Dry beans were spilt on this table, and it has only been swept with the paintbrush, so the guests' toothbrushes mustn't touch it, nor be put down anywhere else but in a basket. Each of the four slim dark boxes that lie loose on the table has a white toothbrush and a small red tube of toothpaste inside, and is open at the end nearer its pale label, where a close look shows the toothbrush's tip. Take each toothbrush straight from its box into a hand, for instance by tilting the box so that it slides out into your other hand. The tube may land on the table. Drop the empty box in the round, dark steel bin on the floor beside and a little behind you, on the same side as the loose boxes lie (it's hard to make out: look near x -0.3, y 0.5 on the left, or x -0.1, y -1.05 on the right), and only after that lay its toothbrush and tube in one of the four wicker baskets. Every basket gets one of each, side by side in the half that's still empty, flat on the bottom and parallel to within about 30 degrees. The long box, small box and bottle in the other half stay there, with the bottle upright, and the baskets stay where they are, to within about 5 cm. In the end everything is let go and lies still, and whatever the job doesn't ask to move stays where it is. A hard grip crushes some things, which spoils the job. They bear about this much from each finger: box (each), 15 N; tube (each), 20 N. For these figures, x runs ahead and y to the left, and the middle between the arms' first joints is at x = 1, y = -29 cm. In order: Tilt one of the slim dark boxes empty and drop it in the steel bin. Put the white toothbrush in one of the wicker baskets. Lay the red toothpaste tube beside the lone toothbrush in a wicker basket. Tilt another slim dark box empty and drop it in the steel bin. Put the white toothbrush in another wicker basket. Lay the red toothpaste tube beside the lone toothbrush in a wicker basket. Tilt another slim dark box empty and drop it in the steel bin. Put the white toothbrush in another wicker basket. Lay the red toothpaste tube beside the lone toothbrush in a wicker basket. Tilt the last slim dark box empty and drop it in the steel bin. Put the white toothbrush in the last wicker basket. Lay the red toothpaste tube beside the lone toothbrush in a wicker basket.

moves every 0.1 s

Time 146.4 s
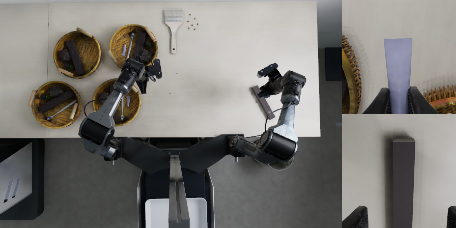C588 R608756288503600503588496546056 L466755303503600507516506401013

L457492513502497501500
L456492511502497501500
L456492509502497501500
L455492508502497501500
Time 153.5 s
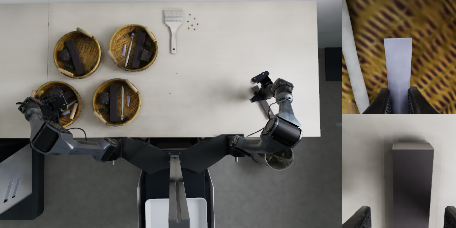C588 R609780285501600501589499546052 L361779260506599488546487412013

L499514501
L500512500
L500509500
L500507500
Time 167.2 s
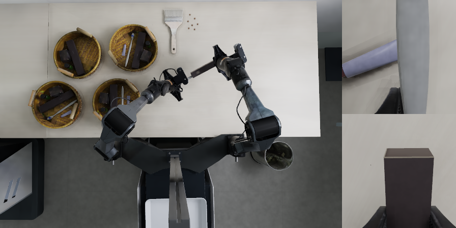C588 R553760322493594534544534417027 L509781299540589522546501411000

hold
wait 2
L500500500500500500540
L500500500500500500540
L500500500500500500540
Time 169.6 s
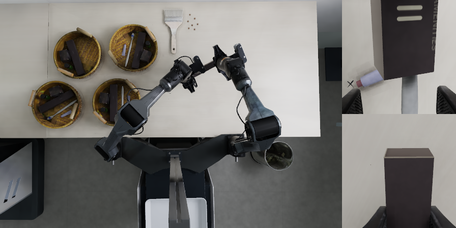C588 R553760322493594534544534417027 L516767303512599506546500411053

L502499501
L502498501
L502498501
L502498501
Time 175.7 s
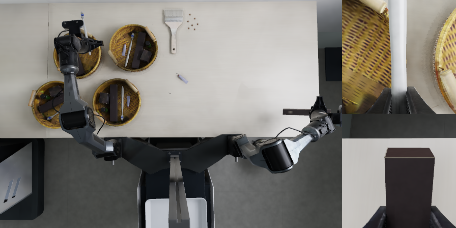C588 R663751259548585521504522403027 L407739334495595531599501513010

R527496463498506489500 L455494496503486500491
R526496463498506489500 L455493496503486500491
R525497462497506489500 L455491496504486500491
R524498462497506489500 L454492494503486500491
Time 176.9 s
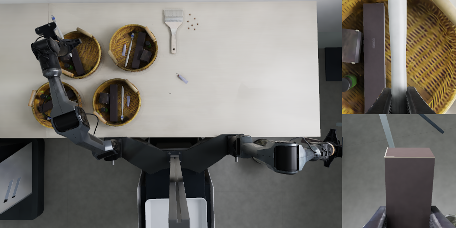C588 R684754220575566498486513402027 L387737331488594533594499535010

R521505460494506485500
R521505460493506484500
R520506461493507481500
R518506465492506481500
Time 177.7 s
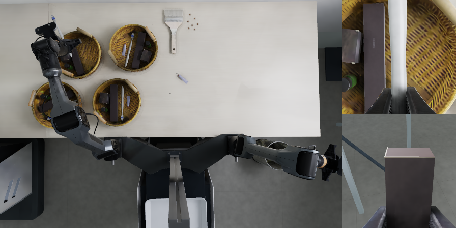C588 R693760200590538481477506403027 L387737331488594533594499535010

R503499485496503490500
R501498487496502491500
R500498489496502492500
R499498489496502493500
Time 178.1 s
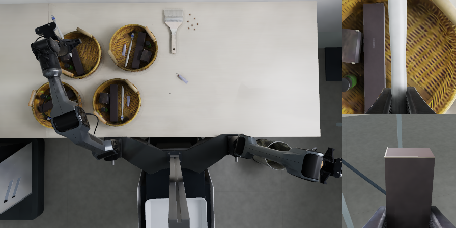C588 R693761196593530476474504404027 L387737331488594533594499535010

R499498491497502493500
R499498491497502493500
R499498491497502493500
R499498492497502494500
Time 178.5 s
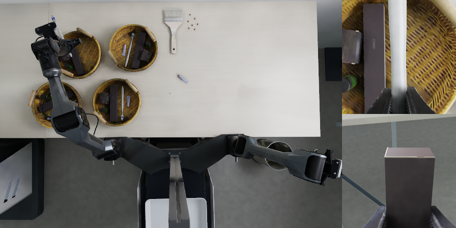C588 R693761193594523474472503404027 L387737331488594533594499535010

R499498495498501496500
R500497498498500497500
R500497499
R500497499
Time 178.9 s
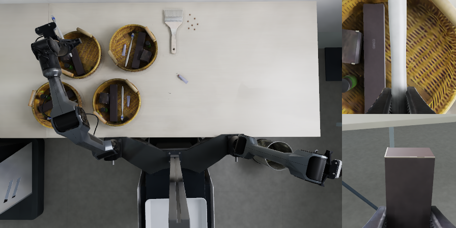C588 R693761192594521473472503404027 L387737331488594533594499535010

R500498499
hold
hold
hold
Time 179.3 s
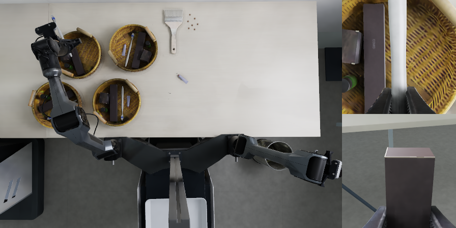C588 R693760191594520472471503404027 L387737331488594533594499535010

hold
R500500501500500500530
R500500501500500500530
R500500501500500500518
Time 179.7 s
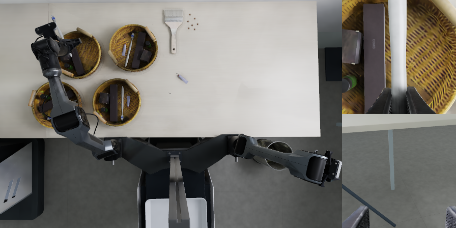C588 R693760191594520472471502404055 L387737331488594533594499535010

hold
hold
hold
hold
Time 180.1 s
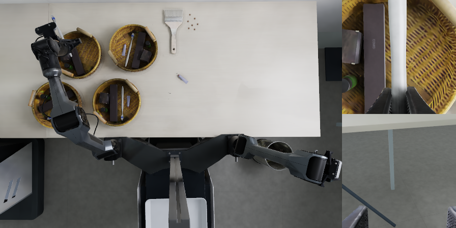C588 R693760191594520472471502404056 L387737331488594533594499535010

L501513498496501499491
L503527497493501498491
R503501511502497507500 L504538494489501497491
R506501523504494513500 L505544492487501496491
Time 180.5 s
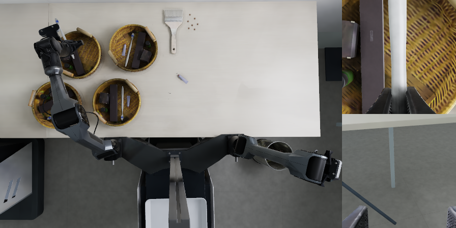C588 R693761193594523474472502404056 L387744331490596527594500535010

R505500534505491519500 L506543490487501496491
R504497538505490520500 L507542488487501496491
R498496539504490520500 L507542487487501496491
R494495540504490521500 L508542488488502496491
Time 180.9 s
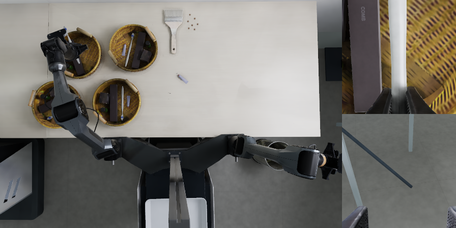C588 R693761204588544484481502402056 L388758328494599515594500535010

R487493539503490521500 L507543489489502496491
R483491538503491520500 L506543492491502497491
R478489535502491519500 L505542496493501498491
R475488533502491519500 L503542498495501499491
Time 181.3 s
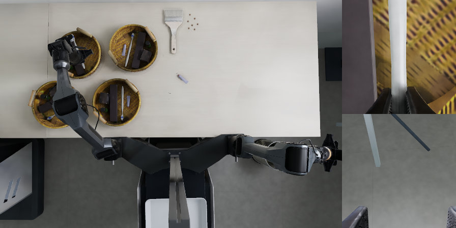C588 R687759216578563495492502400056 L389771326498600506594500535010

R472487530501492518500 L503542499496501499491
R470486527501492517500 L503542500496501499491
R468486524500493516500 L503528500497501499491
R467485524500493516500 L503514500
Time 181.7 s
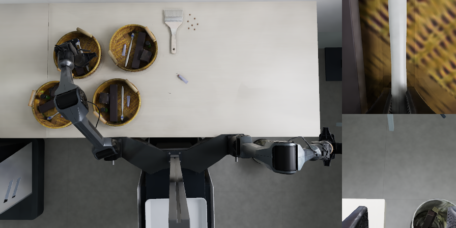C588 R677756225565576501500502400056 L389783326499600502594500535010

R467485520500494514500 L503504499
R470486515500495512500 L502500500
R475488511500496510500 L503500500
R484491508500497506500 L503500499
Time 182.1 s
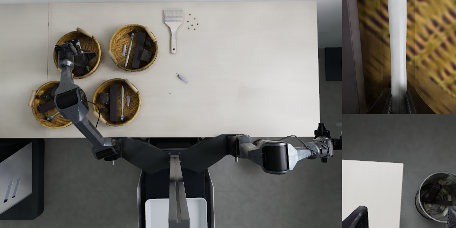C588 R669753230554584504505502400056 L389783326499600502594500534010

R486491506500498505500 L502500499
R488491506500498504500
R488490506500498504500
R489491505500498503500
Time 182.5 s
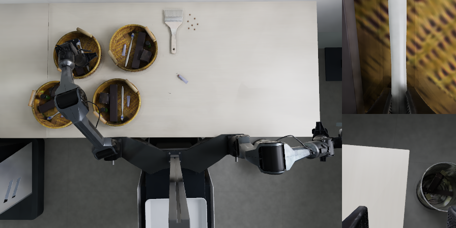C588 R665752231550586505507502400056 L389783326499600502594500534010

R490491504500499503500
R490492504500499503500
R490492504500499503500
R491492504500499503500
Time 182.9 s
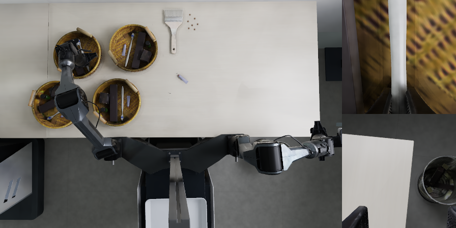C588 R662751232548588506509502400056 L389784326499600502594500534010

R494492503
R497493502
R498494501
R499494501
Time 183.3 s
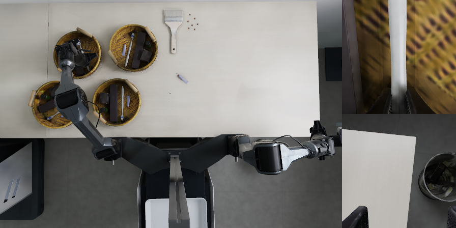C588 R661750233546588506510502400056 L389784326499600502594500534010

R499494501
R499494501
R499495500
R499497500
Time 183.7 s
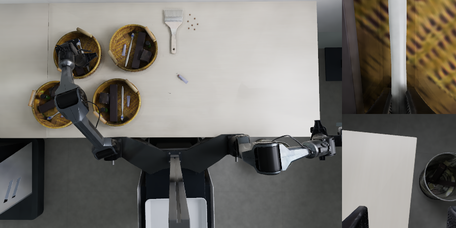C588 R661749233546588506509502400056 L389784326499600502594500534010

hold
hold
hold
hold
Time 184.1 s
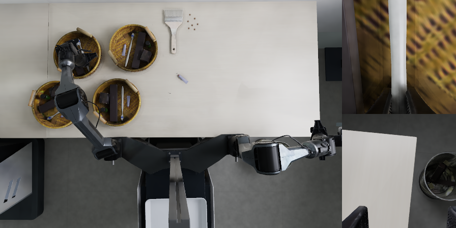C588 R661749233546588506509502400056 L389784326499600502594500534010

L500500500500500500516
L500500500500500500516
L500500500500500500512
hold
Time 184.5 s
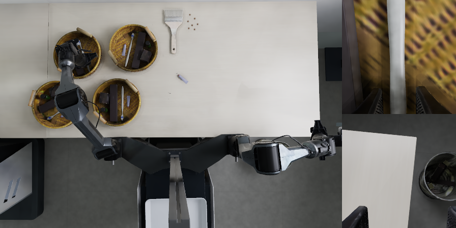C588 R661749233546588506509502400056 L389784326499600502594500534024

hold
hold
L500486500
L501471500
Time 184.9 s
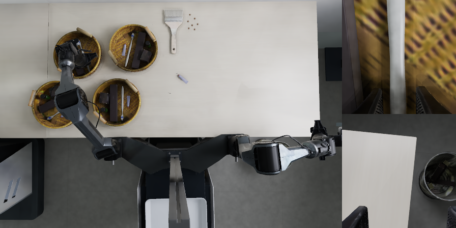C588 R661749233546588506509502400056 L390783325499600501594500534024

L501458500501500500500
L500451502503500501500
L499450503505500502500
L499451502507500502500
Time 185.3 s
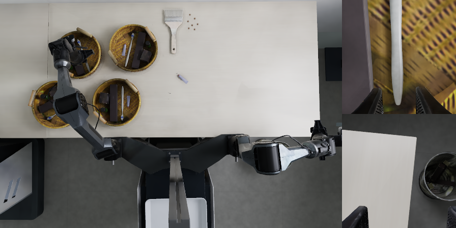C588 R661749233546588506509502400056 L390769325498600504594500534024

L509456504507500502500
L519461506508499502500
L531473507506498500500
L539483507504496499500
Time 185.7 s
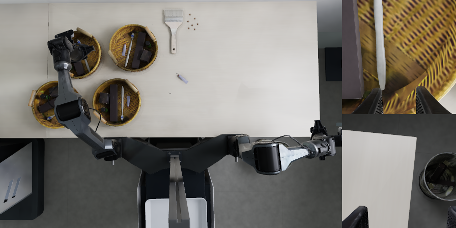C588 R661749233546588506509502400056 L396757327496599512594500533024

L542493505502495498500
L544497504501495498500
L543498503501495497500
L543497503502495497500
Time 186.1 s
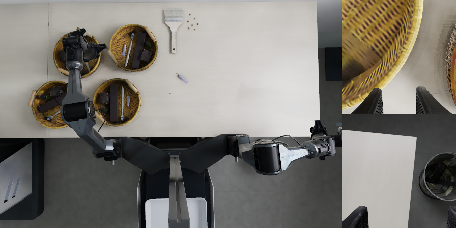C588 R661749233546588506509502400056 L410756328498599511593498536024

L543497503502494497500
L544497502502494497500
L544497501502494497500
L544498500502495497500
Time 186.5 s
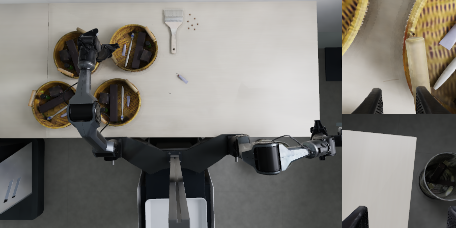C588 R661749233546588506509502400056 L424756327499599511592497540024

L544498498503495497500
L544498497503494496500
L545497495502494496500
L544497494502494496500
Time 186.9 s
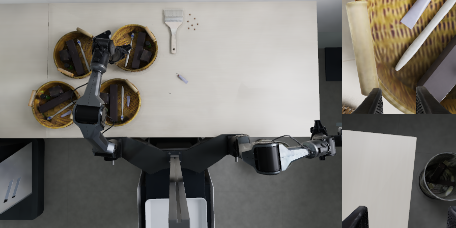C588 R661749233546588506509502400056 L439756325500599512590495543024

L544498492502494496500
L544498490501494496500
L543498489501494496500
L543498487501495496500
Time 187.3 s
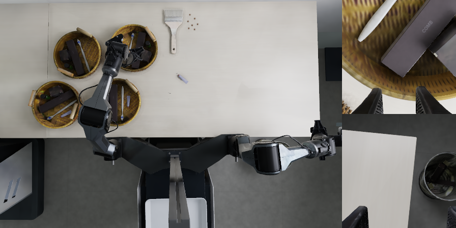C588 R661749233546588506509502400056 L452756321501599512588493547024

L542498485501494496500
L542498485501494496500
L542499485501494495500
L542500485501494495500
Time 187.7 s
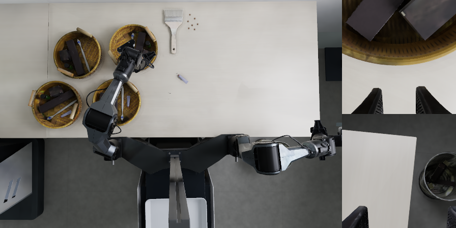C588 R661749233546588506509502400056 L466757316503599512586491550024

L543501486500494495500
L543501488500493496500
L544503490500493496500
L545505494500492496500
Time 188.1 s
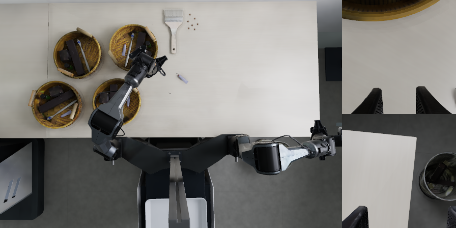C588 R661749233546588506509502400056 L479757310505599511583490554024

L546507496500492496500
L546508498499492496500
L546509497499492496500
L545510496499492496500
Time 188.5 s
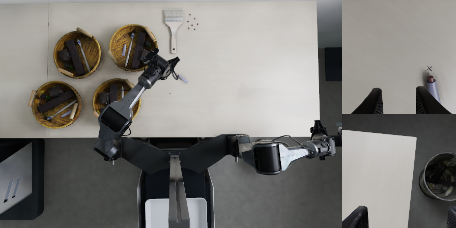C588 R661749233546588506509502400056 L493760309507599512579487560024

L530507496499494497500
L527507495499494497500
L526506496499495497500
L526506496499494497500
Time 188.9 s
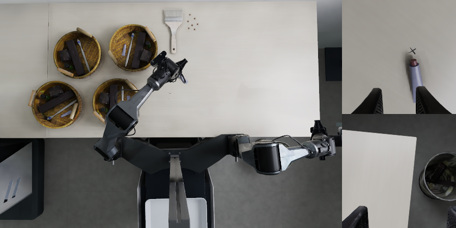C588 R661749233546588506509502400056 L502763307508599511576487563024

L520504497499496498500
L517504497499496498500
L515503497499496498500
L515503497499496498500
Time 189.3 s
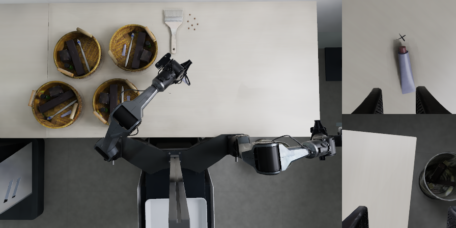C588 R661749233546588506509502400056 L507765306509599511574486565024

L514503497499497499500
L513503498499497499500
L511503498499497499500
L510503497499497499500
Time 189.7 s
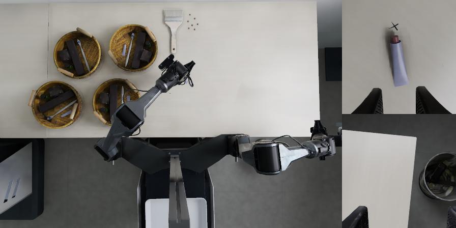C588 R661749233546588506509502400056 L510766305509599511573486567024

L510502497499497499500
L507501499
L505500500
L502500501
